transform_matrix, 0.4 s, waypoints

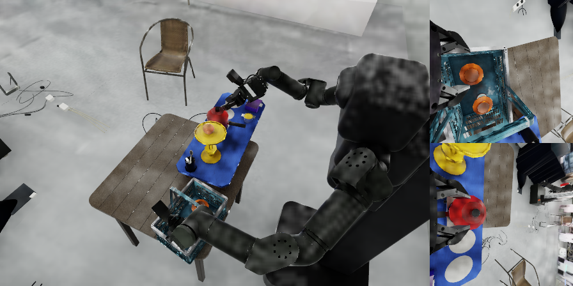R 584 -213 322, 72 2 -70, 3 -100 0, 56. L 533 427 186, 34 -29 -90, -36 -92 16, 67. Camera 228 750 1192, 26 -60 -75, -92 -39 0
right matrix: 0.697 0.027 0.717 0.584 0.021 -1.000 0.018 -0.213 0.717 0.002 -0.697 0.322; gripper: 0.056
left matrix: 0.869 -0.359 0.341 0.533 -0.269 -0.920 -0.285 0.427 0.416 0.156 -0.896 0.186; gripper: 0.067

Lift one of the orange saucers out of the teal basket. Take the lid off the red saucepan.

right matrix: 0.697 0.027 0.717 0.584 0.019 -1.000 0.019 -0.213 0.717 0.001 -0.697 0.322; gripper: 0.055
left matrix: 0.841 -0.414 0.347 0.526 -0.382 -0.910 -0.161 0.392 0.382 0.003 -0.924 0.147; gripper: 0.066
